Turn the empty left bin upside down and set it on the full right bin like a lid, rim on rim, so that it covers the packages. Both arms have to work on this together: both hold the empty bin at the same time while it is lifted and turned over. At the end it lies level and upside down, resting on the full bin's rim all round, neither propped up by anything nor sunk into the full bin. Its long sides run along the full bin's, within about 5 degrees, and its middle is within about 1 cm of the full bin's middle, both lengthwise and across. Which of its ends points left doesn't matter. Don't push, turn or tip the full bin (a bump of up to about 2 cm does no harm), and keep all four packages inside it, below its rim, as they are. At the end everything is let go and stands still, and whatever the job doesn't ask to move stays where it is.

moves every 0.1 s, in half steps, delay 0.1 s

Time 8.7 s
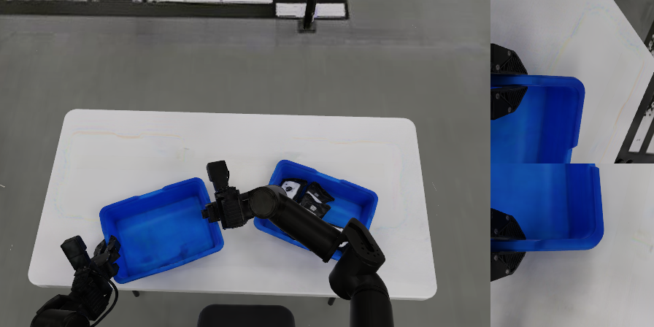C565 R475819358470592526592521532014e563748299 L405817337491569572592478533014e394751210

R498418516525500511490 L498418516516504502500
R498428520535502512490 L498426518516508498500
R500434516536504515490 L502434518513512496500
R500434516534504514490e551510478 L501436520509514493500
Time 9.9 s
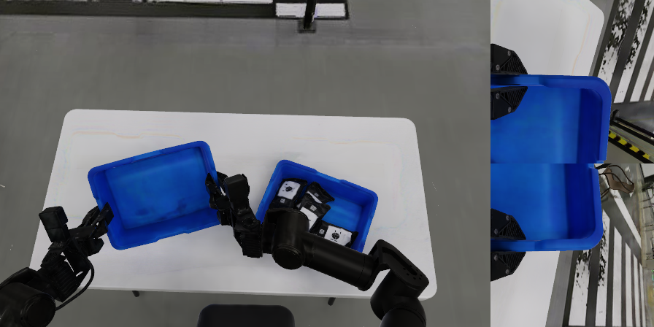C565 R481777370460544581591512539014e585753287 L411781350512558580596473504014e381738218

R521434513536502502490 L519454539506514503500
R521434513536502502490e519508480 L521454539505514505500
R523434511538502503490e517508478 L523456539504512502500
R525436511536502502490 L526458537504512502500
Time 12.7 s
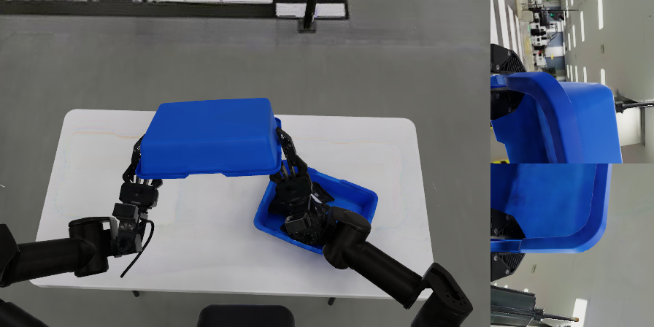C565 R519723374466442574592464514014e604749274 L447734377515473595599510487014e382704285

R509510495 L504486500522498505490
R507510495500506502500 L502488500520498504490e504536500
R509508495500508504500 L504482497528498505490e504544499
R505510495498506504500 L500486498524498503490
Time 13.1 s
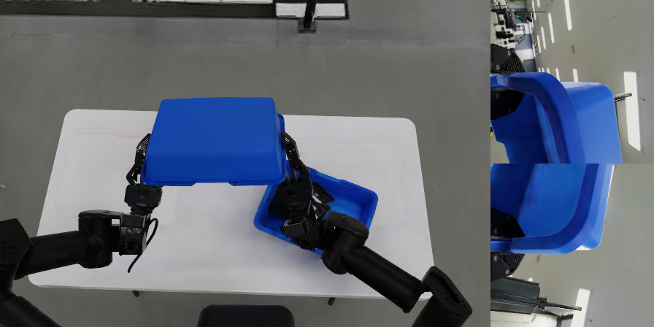C565 R522725373472442576594466508014e604750273 L449731376517456588598517490014e386710289

R505510495498506504500 L498486500526498503490
R505508493498508504500 L499482496534498504490
R502506496498506502500 L498490500522498501490e508542499
R501504494500508502500 L496492500524498501490e510550497
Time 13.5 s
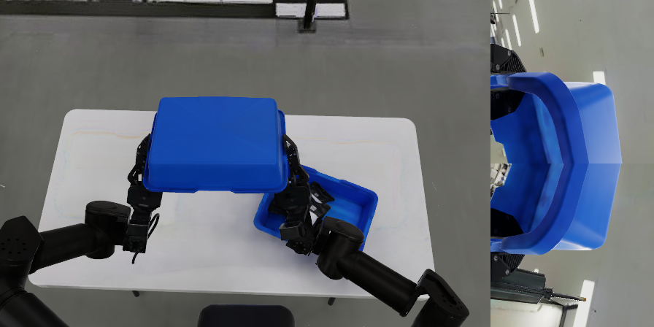C565 R523727373478442579595468503014e603752272 L450729374518441579597522494014e389717291

R499506492500510502500 L493488493534498500490
R499506494 L496494501522498499490
R496504498 L493498505506498497490
R496500498 L496494503
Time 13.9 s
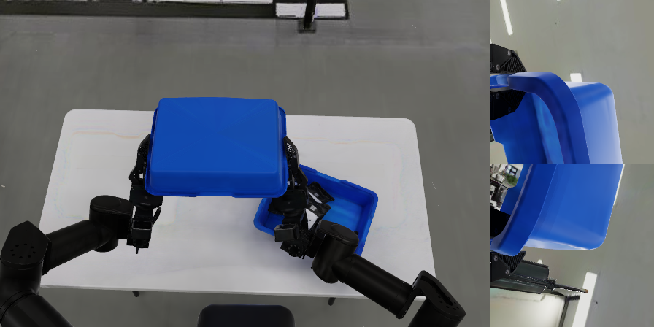C565 R523728372483442580595469498015e602754271 L450728373519430569597523497014e391725291

L496494503
L496494503
L496494503
L496494503
L496496501
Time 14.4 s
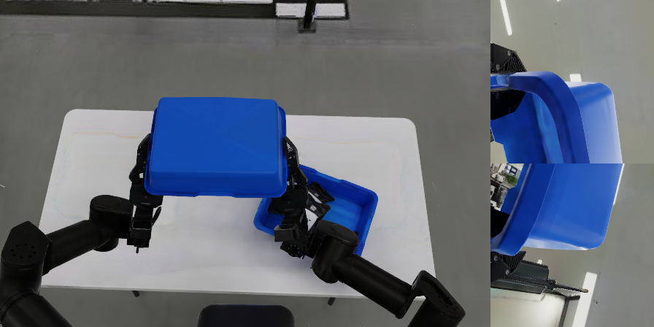C565 R523728372483442580595469498015e602754271 L450728373518429568597523498014e391726291

L498498502
L498498502
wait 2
R498502500498498500531
R498502500498498500531
R504502502500502498525 L504500499
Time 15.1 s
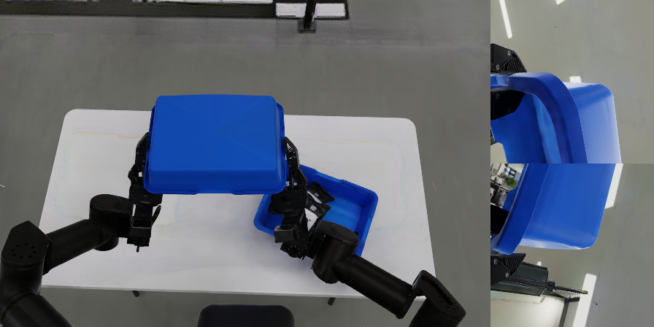C565 R523728372482442580595469499028e602753271 L449727374517429568597522499014e391726291

R504500502500502498510 L504500497
L502500496
L502500498
hold
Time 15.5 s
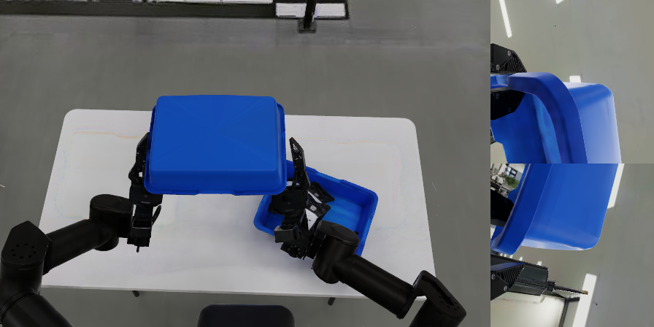C565 R523728372482442580595469499045e602753271 L449727374517429568597522499014e391726291

hold
R504524486500500496500
R507548473499500492500
R507566463498502486500
R503564456496502481500 Le492520481
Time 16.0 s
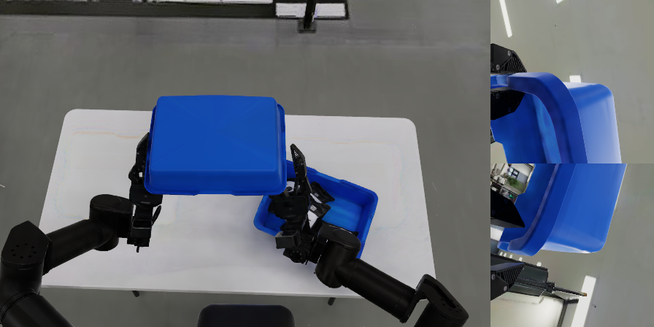C565 R524733368480443580594465498045e604753269 L449727374517429568597522498014e391726291

R500564454496502481500 Le491526477
R500538470497500490500 L494504499
R496540467498500488500 L504504502500498502490
R495544457499502480500 L509504505
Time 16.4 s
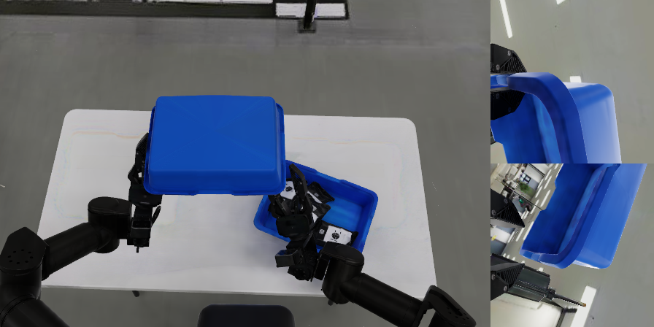C565 R524743361475447581589455498045e608753263 L449728374517429568597522499014e390729288

R492560449497502475500 L511504505500500504490e498528482
R494536467498500486500e509502475 L507502505e495532475
R492536467498500484500e509500473 L501508506500498502490
R489542456497502475500 L509512509500498504490
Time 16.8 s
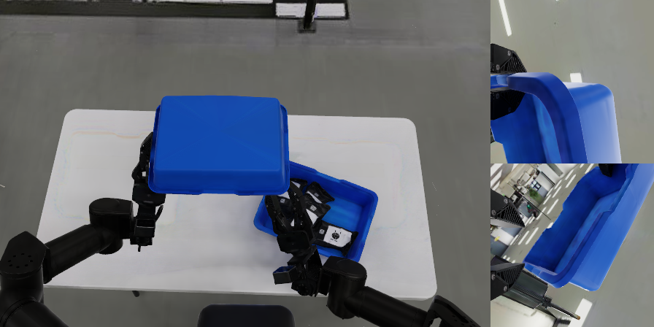C565 R523752353469451582582443498045e611751259 L451728375519429568597524499014e391732287

R487546456495500475500 L515512510499498506490
R484540454496500471483 L522516515501496508490e509530491
R482540453497500463483 L528522520500496512490e515536494
R481532459497500461486 L531530524499496512490
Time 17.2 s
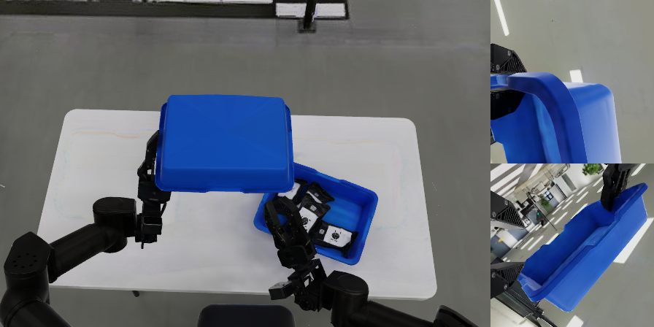C565 R520760345460461583568427498038e614749254 L456731377521430568596529500014e393734288

R485522472497500461494 L535530527498494514490
R495508489496500465500 L541532527498494514490
R502500502498500469500 L537530525498496514490
R505494507501498476500 L528524522499496512490
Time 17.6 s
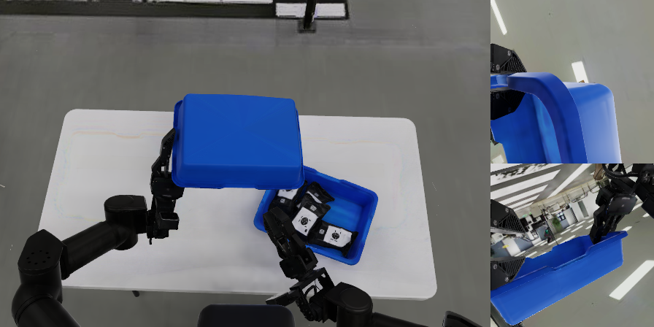C565 R518765341452475584546411500029e618744252 L464736382525432569593538503014e398738290

R508492513500498482500 L520520519499496508490e515528494
R512492518500500486500 L518518516499496506490e515528492
R510490517501500488500 L510518515499496506490
R508490515501500490500 L506516513499496506490
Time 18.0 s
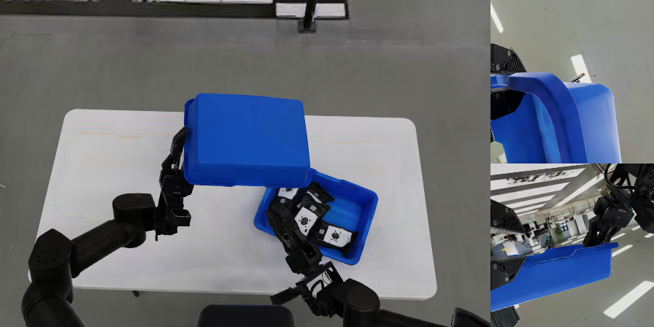C565 R520765343448482584534406502029e621740252 L469740385528434569590543505014e402741292

R508492513501500492500 L504512513
R508492513501500492500 L505512511498498504490
R508492513501500492500 L505512511
R506492513501500494500 L503512510498496504490
